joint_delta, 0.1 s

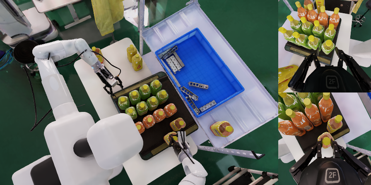R joints 142 -67 -174 76 -164 38 177, 458 -171 277, 17 37 -91, 90 -44 -1, 30. L joints -100 0 98 -82 42 66 7, 263 274 280, 22 -63 -74, -95 -32 0, 65. Camera 235 -75 1446, 13 24 -96, 89 -46 0

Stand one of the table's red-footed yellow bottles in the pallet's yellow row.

R500439504527561461486470 L523400555544414468560501
